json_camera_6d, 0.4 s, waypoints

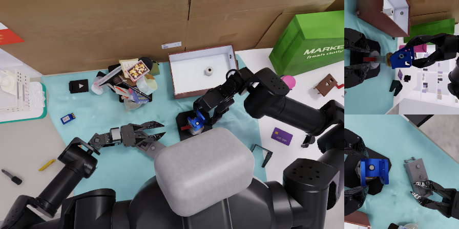R 108 10 965, -40 46 80, -59 -79 16, 52. L -40 61 1000, 95 -16 28, 21 96 -16, 21. Camera 1116, 0 -16 -99
{"right": {"position": [0.108, 0.010, 0.965], "rotation": [-0.705, 0.403, -0.583, -0.588, -0.793, 0.162], "gripper": 0.052}, "left": {"position": [-0.040, 0.061, 1.000], "rotation": [0.242, -0.208, -0.948, 0.210, 0.965, -0.158], "gripper": 0.021}}

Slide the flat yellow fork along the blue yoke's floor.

{"right": {"position": [0.108, 0.011, 0.970], "rotation": [-0.702, 0.412, -0.581, -0.596, -0.787, 0.161], "gripper": 0.012}, "left": {"position": [-0.039, 0.061, 1.000], "rotation": [0.243, -0.207, -0.948, 0.212, 0.965, -0.156], "gripper": 0.023}}
